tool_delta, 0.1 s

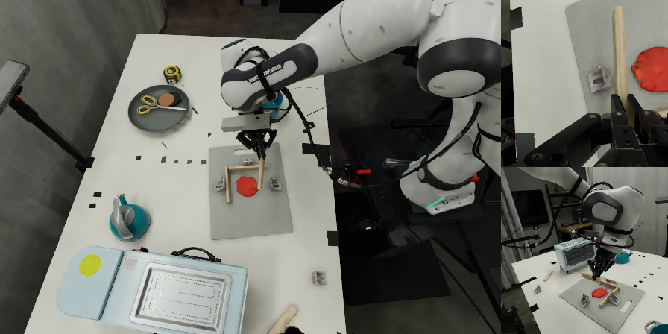R 35 784 473, 22 88 -42, -95 30 12, 10. Camera 930, 0 88 48, 100 0 0

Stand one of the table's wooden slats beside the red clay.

R504494528490511477490
